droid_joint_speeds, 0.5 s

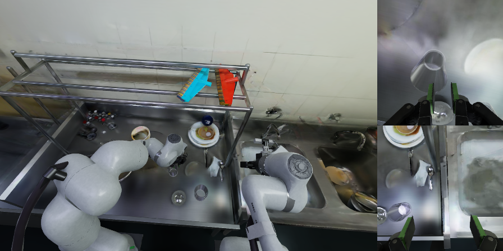R joints -2 -63 -7 -160 -3 125 -6, 348 -351 398, 48 1 -88, 1 -100 0, 87. L joints -11 10 -18 -134 11 146 -54, 463 54 119, 8 3 -100, 30 -96 0, 29. Camera -40 -49 1096, 67 3 -74, 6 -100 2

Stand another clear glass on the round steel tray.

[0.00, 0.00, 0.00, 0.00, 0.00, 0.00, 0.00, 0.00, -0.01, 0.00, 0.01, 0.00, 0.00, 0.00, 0.00, 0.67]
